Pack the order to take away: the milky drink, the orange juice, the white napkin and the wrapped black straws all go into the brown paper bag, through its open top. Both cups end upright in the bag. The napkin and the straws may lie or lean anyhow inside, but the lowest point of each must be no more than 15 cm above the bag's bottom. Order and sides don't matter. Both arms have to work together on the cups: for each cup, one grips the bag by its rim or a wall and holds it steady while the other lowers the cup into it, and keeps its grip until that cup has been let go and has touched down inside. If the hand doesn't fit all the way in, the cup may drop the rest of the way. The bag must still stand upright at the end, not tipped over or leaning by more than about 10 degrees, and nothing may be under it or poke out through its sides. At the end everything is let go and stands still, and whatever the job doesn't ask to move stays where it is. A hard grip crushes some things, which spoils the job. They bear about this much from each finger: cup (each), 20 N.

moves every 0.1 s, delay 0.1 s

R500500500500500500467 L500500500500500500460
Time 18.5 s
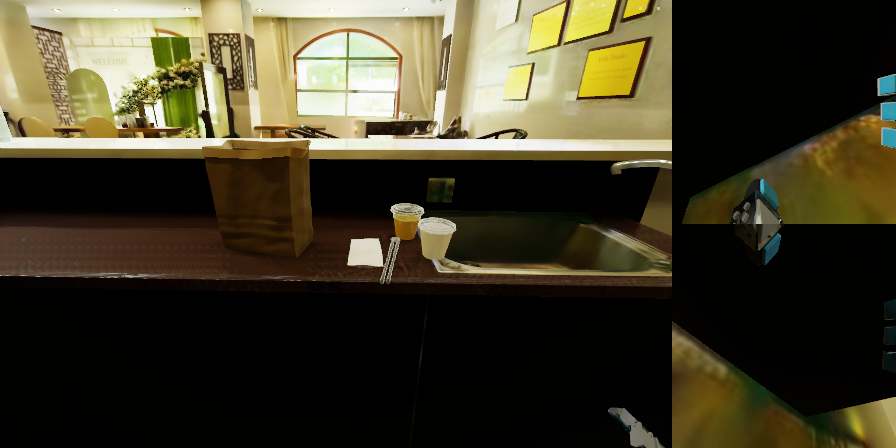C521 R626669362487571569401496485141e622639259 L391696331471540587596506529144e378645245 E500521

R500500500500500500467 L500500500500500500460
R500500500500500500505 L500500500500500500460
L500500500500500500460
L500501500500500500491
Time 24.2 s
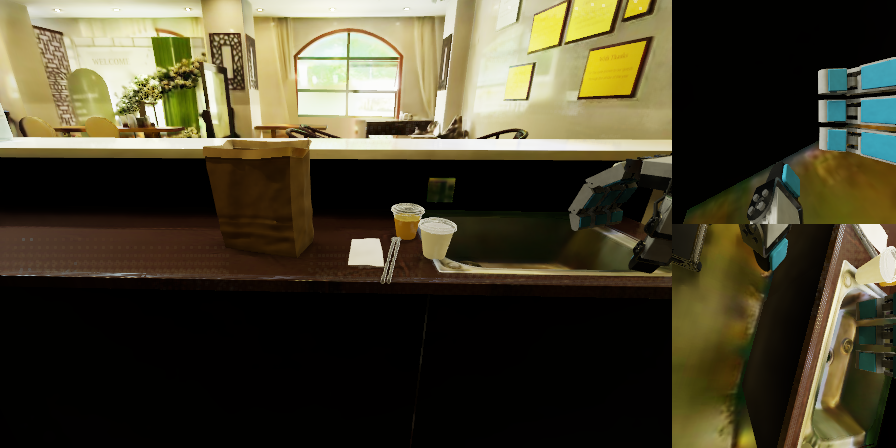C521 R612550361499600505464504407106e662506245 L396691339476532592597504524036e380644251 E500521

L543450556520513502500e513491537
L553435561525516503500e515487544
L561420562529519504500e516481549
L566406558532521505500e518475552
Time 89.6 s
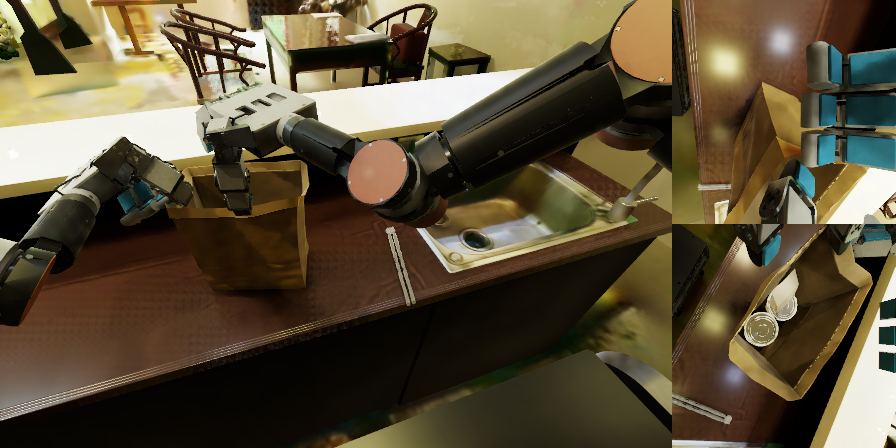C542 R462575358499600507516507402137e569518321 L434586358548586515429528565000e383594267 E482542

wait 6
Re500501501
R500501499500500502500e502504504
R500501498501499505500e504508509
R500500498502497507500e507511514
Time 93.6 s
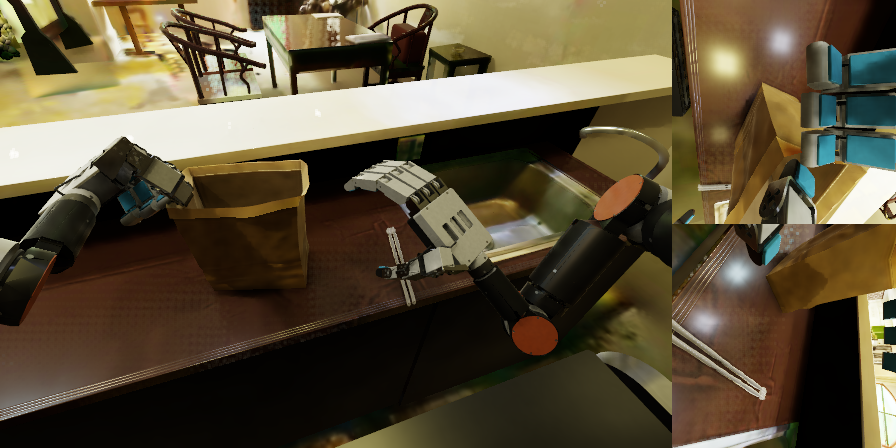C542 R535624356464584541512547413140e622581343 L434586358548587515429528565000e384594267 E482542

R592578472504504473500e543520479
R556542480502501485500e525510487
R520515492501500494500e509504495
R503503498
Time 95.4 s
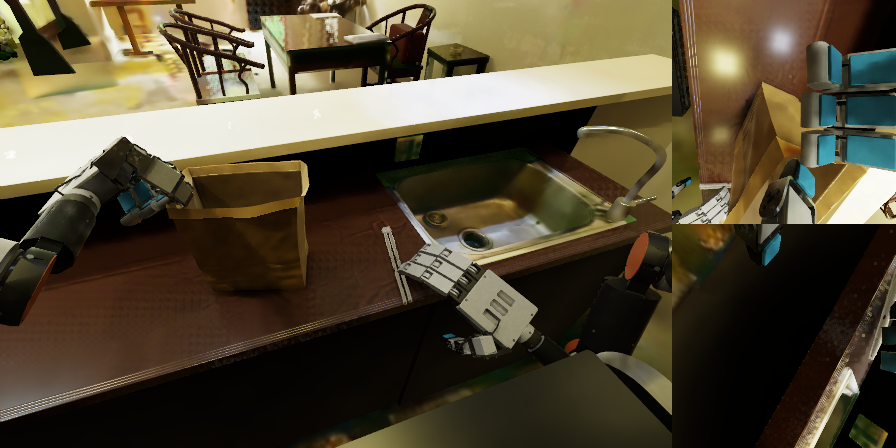C542 R561659350488588546522547415141e632600334 L434586358548587515429528565000e383594267 E482542

R504500448498499500500e487519492
R505499445497499500500e485521491
R502500473497499500500e493509496
R500501495
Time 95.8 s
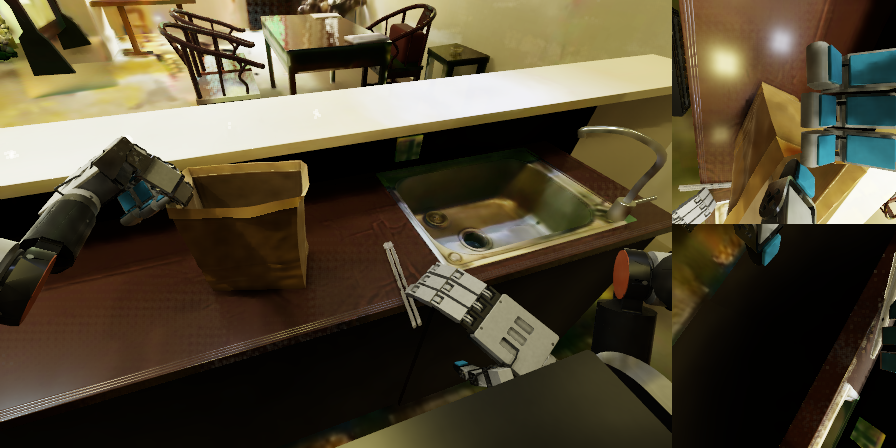C542 R563659333488589543523545414141e628605332 L434586358548587515429528565000e384594267 E482542

hold
hold
hold
R500496500500499500500e502497501
R500488500500498502500e505492504
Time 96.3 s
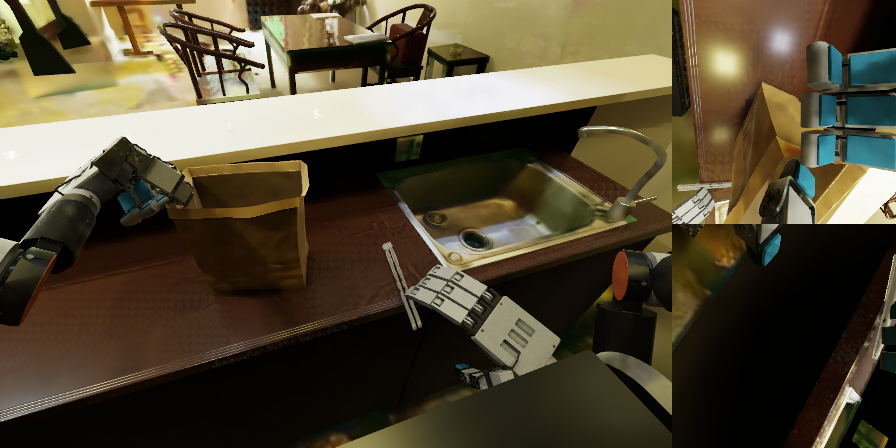C542 R563658333488589543524545414141e629604332 L434586358548587515429528565000e384594267 E482542

R501487501500498502500e506492503
R501494501e503496502
hold
hold
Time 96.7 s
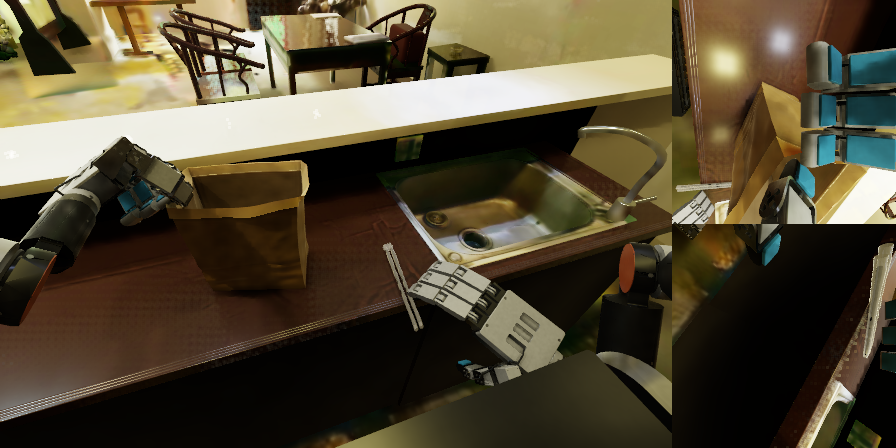C542 R563655333486589543525545414140e630602333 L434586358548587515429528565000e384594267 E482542

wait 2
R495499501502500501500e498503499
R483496505508499503500e492509498
R470492509514500504500e487516496
R463488513518502505500e483520493
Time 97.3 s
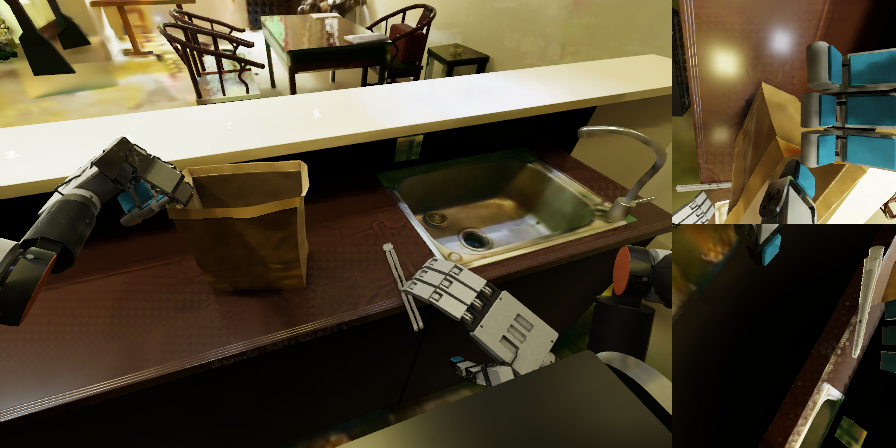C542 R556653335483582554523557421140e627606331 L434586358548587515429528565000e384594267 E482542

R461486516520504506500e481523491
R465486517519507505500e481523489
R474487516517508503500e483520489
R482490513513508502500e488515490
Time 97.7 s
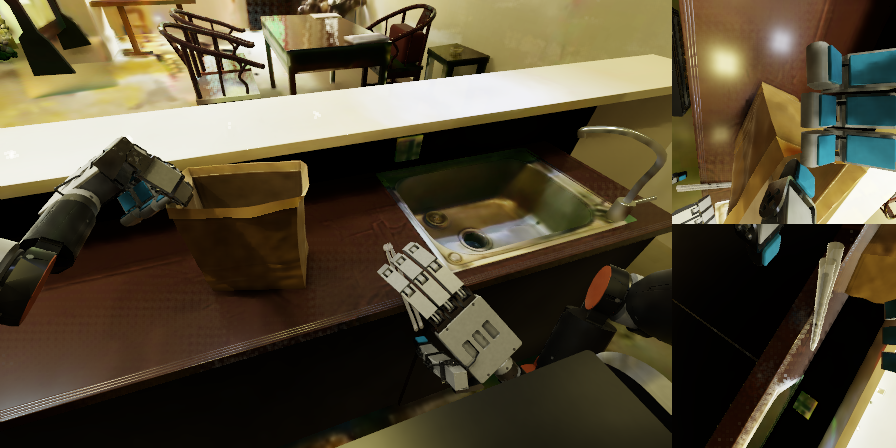C542 R541647343484561577513579440140e620614328 L434586358548587515429528565000e383594267 E482542

R490495508507505501500e493510493
R497499502e497504497
hold
hold
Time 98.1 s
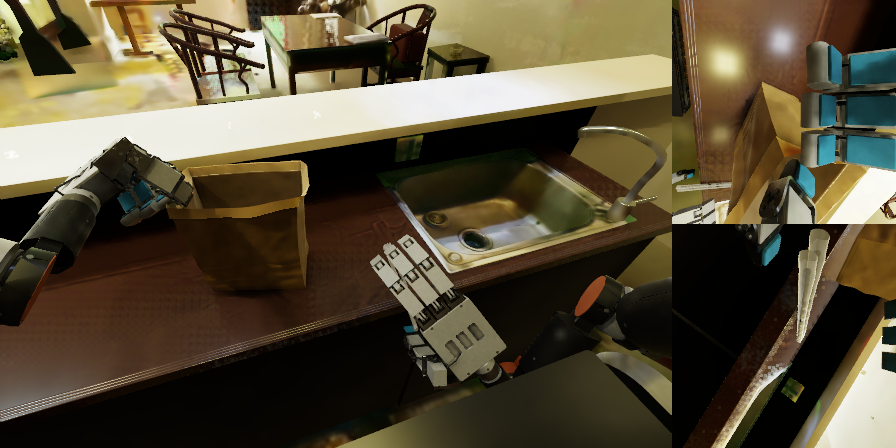C542 R539645345487556582510583445140e618617326 L434586358548587515429528565000e383594267 E482542

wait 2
R501500499e500500500
R504500497500499500500e503499500
R505500497e504499500
R503500499e502499500
hold
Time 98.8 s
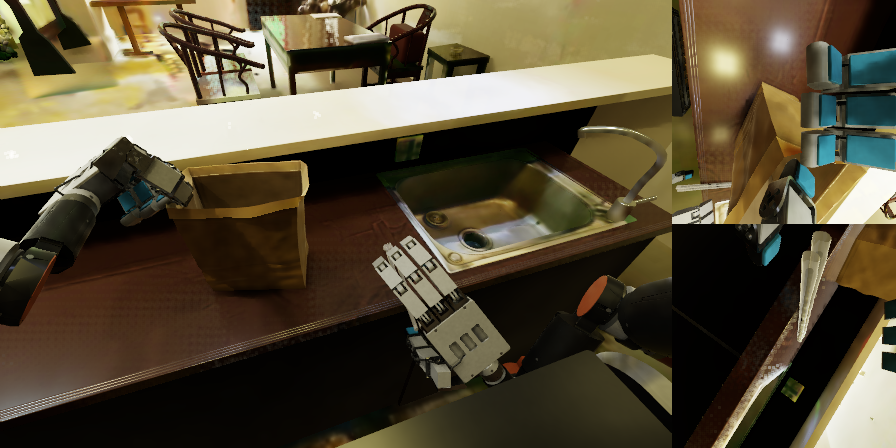C542 R540645344486556582510583445140e618617326 L434586358548587515429528565000e383594267 E482542

hold
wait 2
R500500500500499500460
R500500500500499500460
R500500500500500500460
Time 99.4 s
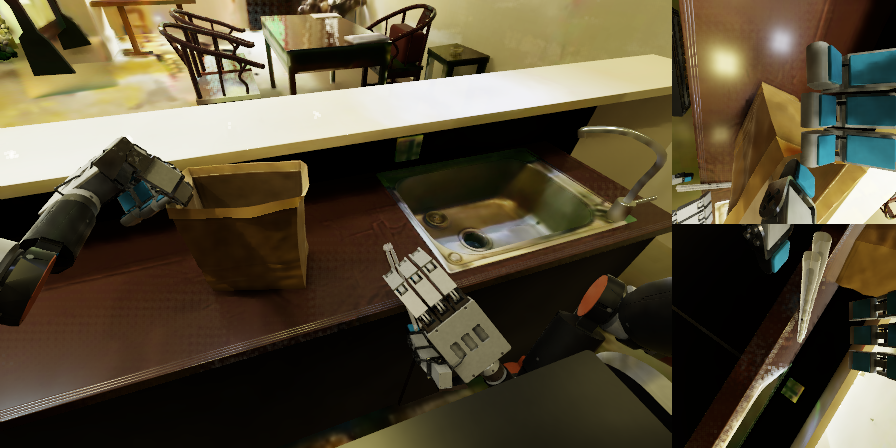C542 R540645344486556581510583445095e618617326 L434586358548587515429528565000e383594267 E482542

R500500500500500500460
R500500500500500500460
R500500500500500500460
hold
